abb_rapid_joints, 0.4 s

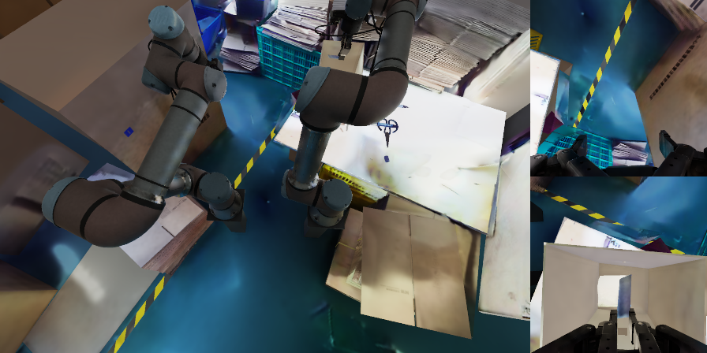R joints 75 -79 75 -87 -89 79, 592 -253 351, 0 1 -100, 100 -7 0, 16. L joints 71 -125 113 -103 -82 -16, 379 282 416, 46 -1 -89, 0 100 -2, 87. Camera -314 -13 1019, 42 6 -90, 8 -100 -4
T_ROB_R: MoveAbsJ [74.6,-78.5,74.9,-86.5,-89.2,79.2], vmax, fine, tool0;
T_ROB_R: g_MoveTo 16.3;
T_ROB_L: MoveAbsJ [71.1,-125.4,112.6,-103.0,-82.3,-16.3], vmax, fine, tool0;
T_ROB_L: g_MoveTo 87.3;

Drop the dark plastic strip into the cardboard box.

T_ROB_R: MoveAbsJ [75.1,-78.6,76.9,-88.4,-89.1,79.7], vmax, fine, tool0;
T_ROB_R: g_MoveTo 0.0;
T_ROB_L: g_MoveTo 87.4;
